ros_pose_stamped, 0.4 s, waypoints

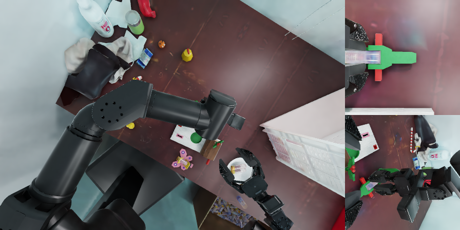R 459 -62 184, 7 87 -48, 100 -8 0, 69. L 522 100 30, 6 -13 -99, -90 -45 0, 21. Camera 406 224 778, -4 -4 -100, 77 -63 0
right_pose: {position: {x: 0.4587, y: -0.0618, z: 0.1844}, orientation: {x: -0.632, y: -0.584, z: -0.373, w: 0.347}}
right_gripper: {position: 0.0691}
left_pose: {position: {x: 0.5218, y: 0.0997, z: 0.0303}, orientation: {x: 0.848, y: -0.525, z: 0.060, w: 0.038}}
left_gripper: {position: 0.0214}

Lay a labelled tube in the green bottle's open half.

right_pose: {position: {x: 0.4606, y: -0.0633, z: 0.1849}, orientation: {x: -0.632, y: -0.584, z: -0.373, w: 0.347}}
right_gripper: {position: 0.0688}
left_pose: {position: {x: 0.5210, y: 0.1004, z: 0.0284}, orientation: {x: 0.849, y: -0.524, z: 0.059, w: 0.038}}
left_gripper: {position: 0.0132}
